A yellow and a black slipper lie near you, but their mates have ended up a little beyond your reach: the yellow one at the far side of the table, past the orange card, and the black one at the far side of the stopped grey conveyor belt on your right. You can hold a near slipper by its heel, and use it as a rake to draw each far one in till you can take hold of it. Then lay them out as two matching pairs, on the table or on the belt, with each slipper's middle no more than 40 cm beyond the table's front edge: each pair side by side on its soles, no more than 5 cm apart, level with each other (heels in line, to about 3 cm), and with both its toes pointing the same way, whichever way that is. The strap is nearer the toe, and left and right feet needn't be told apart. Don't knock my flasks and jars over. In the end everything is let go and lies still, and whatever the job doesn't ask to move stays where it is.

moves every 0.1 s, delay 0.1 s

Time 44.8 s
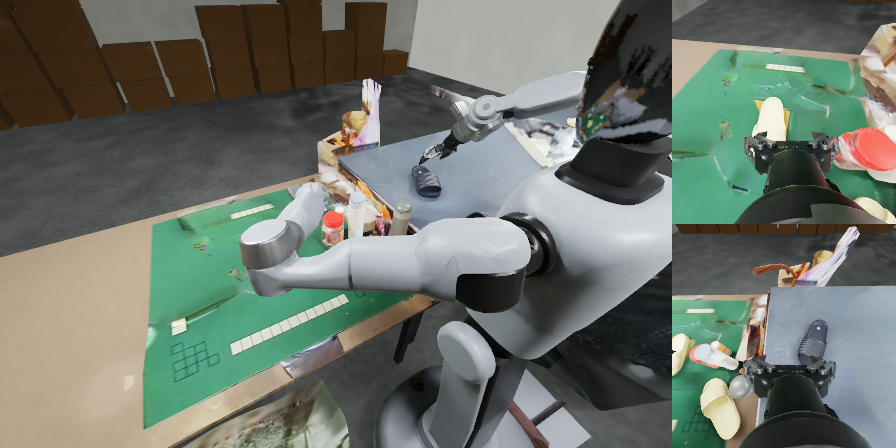C540 R593635509476582552591501541101e690539441 L456684458466583545579499561102e470595338

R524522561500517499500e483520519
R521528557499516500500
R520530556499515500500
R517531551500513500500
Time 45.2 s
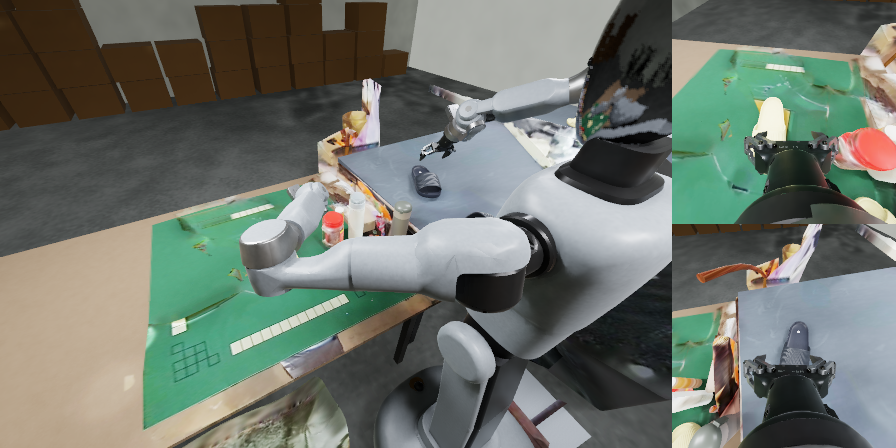C540 R603646532489583555598500519101e682546449 L456684458466583545579499561102e470595338

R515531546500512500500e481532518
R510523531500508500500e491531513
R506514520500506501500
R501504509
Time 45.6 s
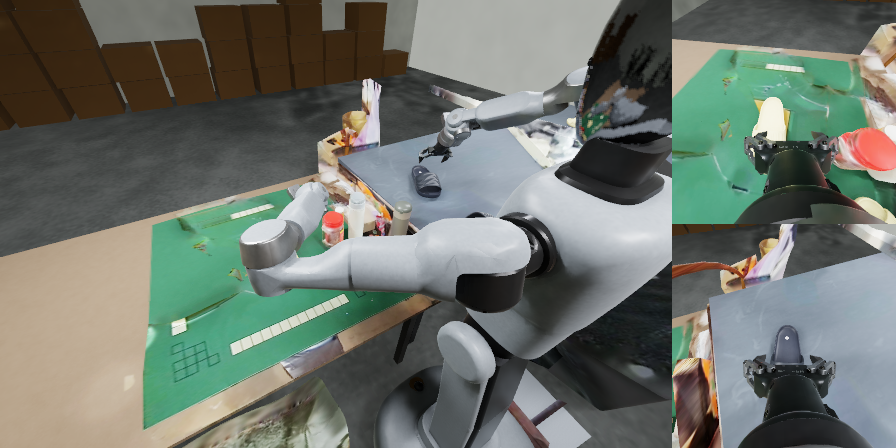C540 R609657547498583556600500504101e676555455 L456684458466583545579499561102e470595338

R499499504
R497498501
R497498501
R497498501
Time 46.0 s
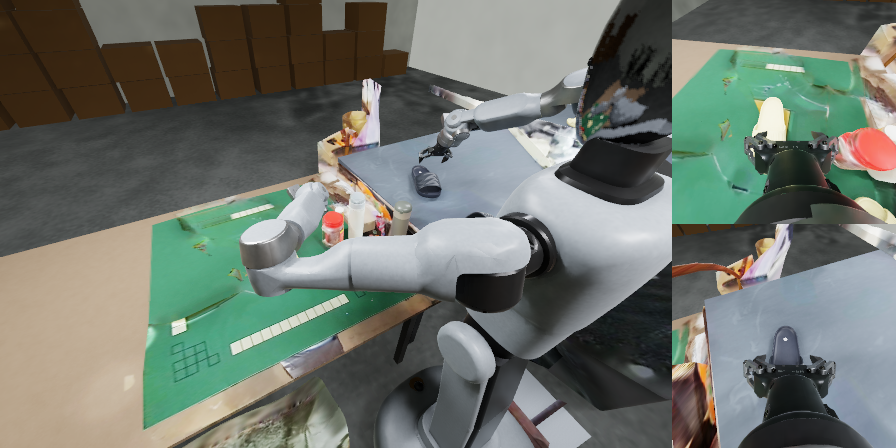C540 R609658548498583556600500503101e675556455 L456684458466583545579499561102e470595338

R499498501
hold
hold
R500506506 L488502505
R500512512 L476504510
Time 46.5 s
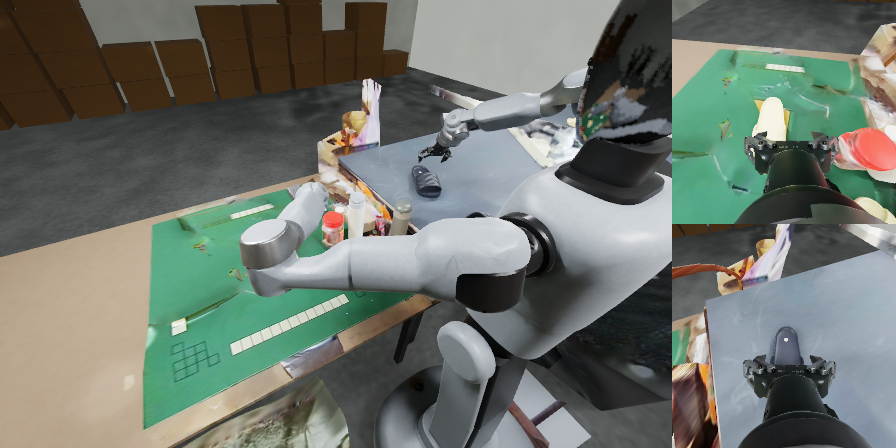C540 R609658549498583556600501502101e674557456 L455685459467583545580499561102e470595339

R499523519500499499500 L458509516499500501500
R499529525e486529509 L448514521499501501500
R501533527500499499500e485534509 L452527513
R501533527 L462539503
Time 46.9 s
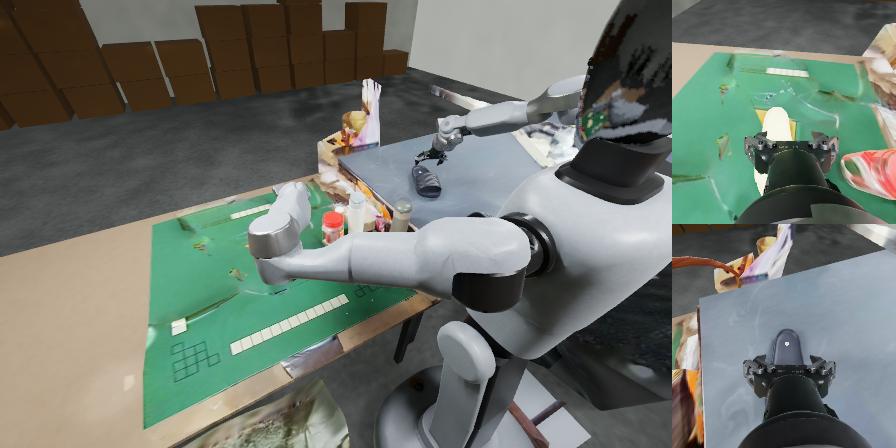C540 R608668557498583556600500504101e669564459 L441689466468583546581499559102e472596346

R501528521 L477544500
R501525516 L483539502
R500522511 L487529505
R500520508 L490525504
